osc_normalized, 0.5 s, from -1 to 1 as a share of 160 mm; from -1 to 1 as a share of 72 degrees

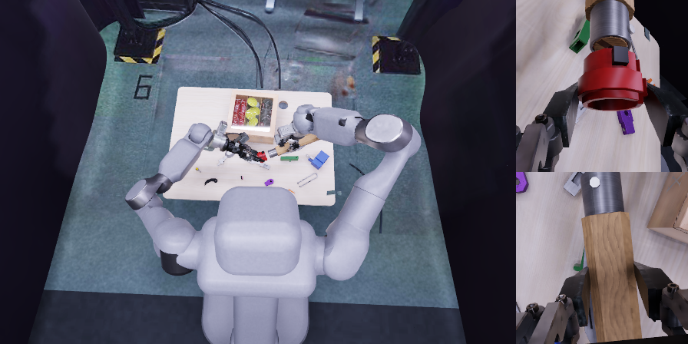R 486 -110 111, 3 15 -99, 92 39 9, 40. L 440 1 80, -14 -88 -46, -74 -22 64, 51. Camera -40 0 1374, 30 1 -95, 4 -100 0

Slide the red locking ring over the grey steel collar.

[0.000, 0.000, 0.000, 0.000, 0.000, 0.000, 1.00, 0.019, -0.042, 0.010, -0.003, 0.001, 0.002, 0.77]
